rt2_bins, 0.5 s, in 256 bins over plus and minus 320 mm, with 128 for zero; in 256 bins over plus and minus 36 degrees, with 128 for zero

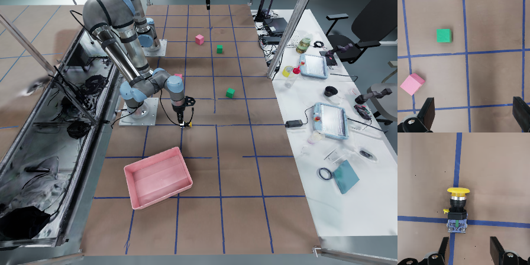R 317 -509 111, 1 -1 -100, 8 -100 1, 51. L 499 247 406, 11 -2 -99, -3 -100 1, 87. Camera 429 -1117 1012, 0 49 -87, 100 0 0

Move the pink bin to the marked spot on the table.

0 128 128 128 128 128 128 109 128 128 128 128 128 128 0
